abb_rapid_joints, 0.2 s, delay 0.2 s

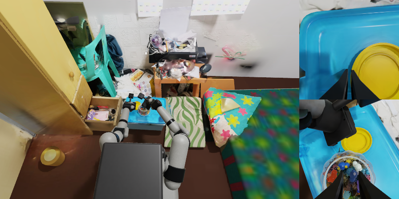R joints -23 11 -34 -93 -12 52 -46, 544 39 140, 28 53 -80, 90 -44 3, 21. L joints -19 -5 -1 -57 -1 42 -4, 610 156 17, 56 -6 -82, -11 -99 0, 4. Camera -166 -32 1327, 54 1 -84, 3 -100 0
T_ROB_R: MoveAbsJ [-22.9,11.3,-34.1,-93.4,-12.3,52.2,-46.3], vmax, fine, tool0;
T_ROB_R: g_MoveTo 21.2;
T_ROB_L: MoveAbsJ [-19.4,-4.6,-0.7,-57.3,-1.3,42.1,-3.9], vmax, fine, tool0;
T_ROB_L: g_MoveTo 4.2;

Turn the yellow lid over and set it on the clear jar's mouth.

T_ROB_R: MoveAbsJ [-8.3,36.0,-30.9,-122.2,-11.7,28.1,-38.1], vmax, fine, tool0;
T_ROB_R: g_MoveTo 31.8;
T_ROB_L: MoveAbsJ [-18.2,0.7,-2.2,-67.4,3.2,49.2,-6.8], vmax, fine, tool0;
T_ROB_L: g_MoveTo 0.0;
